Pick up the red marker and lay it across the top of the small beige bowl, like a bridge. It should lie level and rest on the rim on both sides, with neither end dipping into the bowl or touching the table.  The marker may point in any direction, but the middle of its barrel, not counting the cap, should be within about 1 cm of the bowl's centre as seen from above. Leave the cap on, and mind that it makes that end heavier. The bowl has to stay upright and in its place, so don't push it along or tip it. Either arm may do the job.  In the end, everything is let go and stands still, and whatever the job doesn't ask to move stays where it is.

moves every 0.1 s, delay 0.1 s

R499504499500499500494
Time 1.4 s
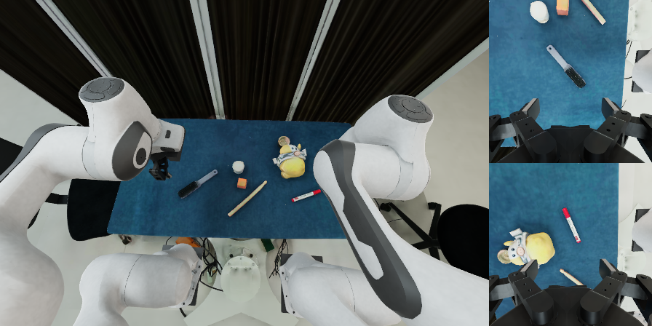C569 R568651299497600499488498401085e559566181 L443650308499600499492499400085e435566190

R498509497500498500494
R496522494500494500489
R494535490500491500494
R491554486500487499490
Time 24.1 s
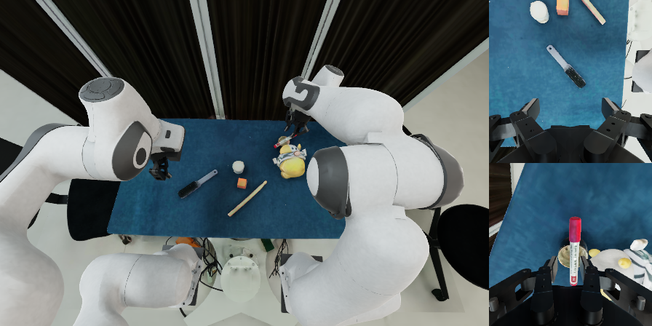C569 R558697368475596485555501416033e558579273 L443650308499600499492499400085e435566190

R513460500499501497500
R509477497498501496500
R507490496498502496500
R506497495498502496500
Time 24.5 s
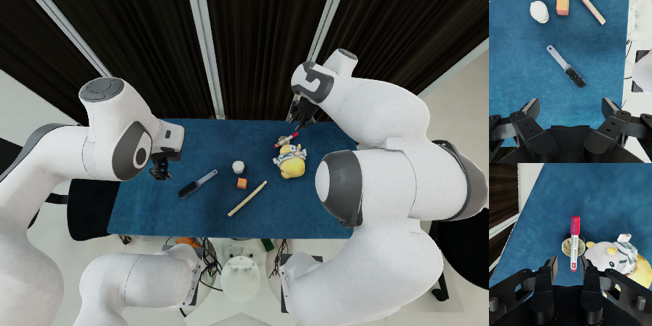C569 R560687369474596486555503417033e560576270 L443650308499600499492499400085e435566190

R505499495498502496500
R505499495498502496500
R505499495498502496500
R504499496498502496500
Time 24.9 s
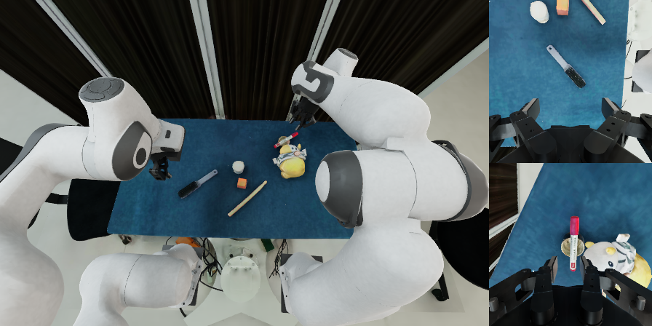C569 R560687369475596485555501416033e560576270 L443650308499600499492499400085e435566190

R502498497499501497500
R500498498
R499498498
R498498499
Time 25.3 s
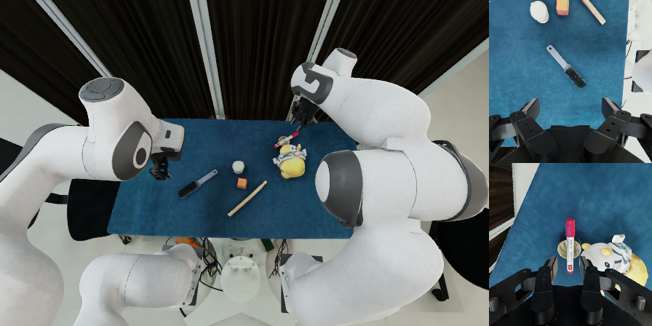C569 R561688368477596485554499416033e560576270 L443650308499600499492499400085e435566190

R499498499
R499499498
hold
hold
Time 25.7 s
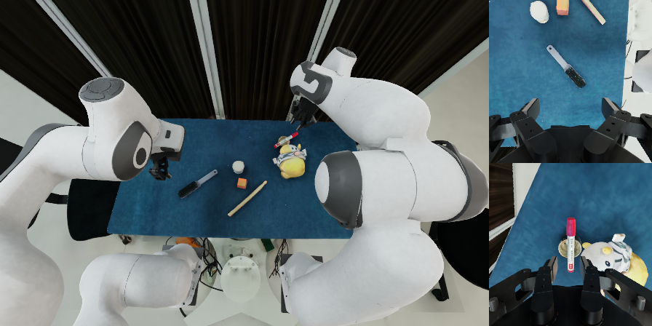C569 R561687369478596485554499416033e559576269 L443650308499600499492499400085e435566190

R501501498
hold
hold
hold
hold
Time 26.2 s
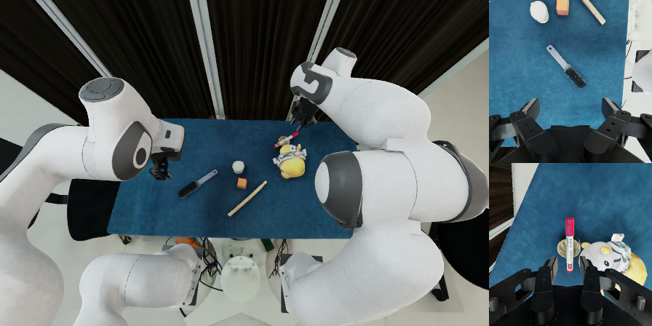C569 R561687368478596484554499416033e559575269 L443650308499600499492499400085e435566190

hold
hold
hold
hold
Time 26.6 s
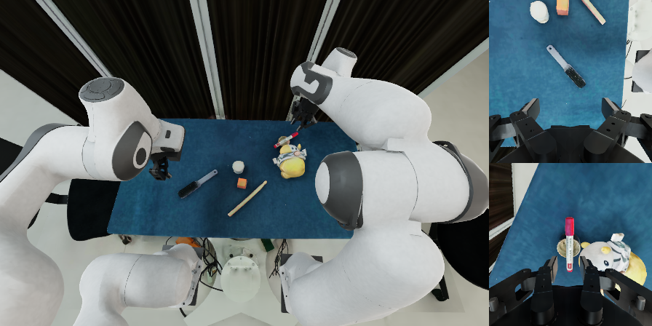C569 R561687368478596484554499416033e559575269 L443650308499600499492499400085e435566190

hold
hold
hold
hold
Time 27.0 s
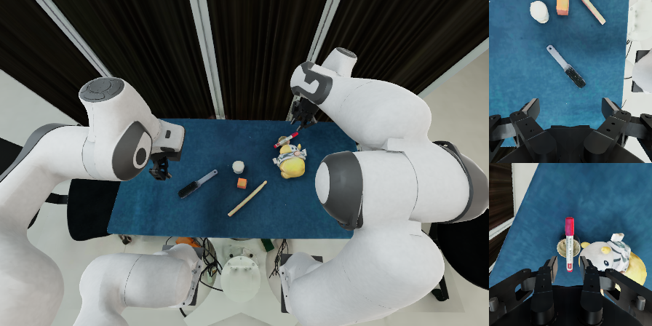C569 R561687368478596484554499416033e559575269 L443650308499600499492499400085e435566190

hold
hold
hold
hold
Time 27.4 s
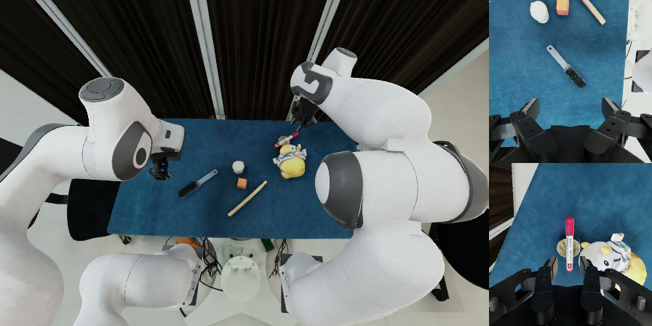C569 R561687368478596484554499416033e559575269 L443650308499600499492499400085e435566190

done
